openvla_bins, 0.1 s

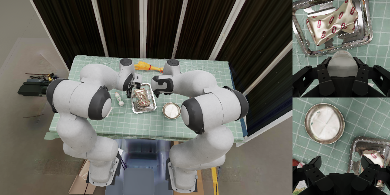R 121 -18 1198, -7 53 85, -95 23 -23, 85. L -116 -31 1213, -2 50 86, -3 86 -50, 47. Camera 1168, 2 -49 -87

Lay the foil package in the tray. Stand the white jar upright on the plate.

134 129 126 128 128 128 255 134 129 127 128 128 128 22
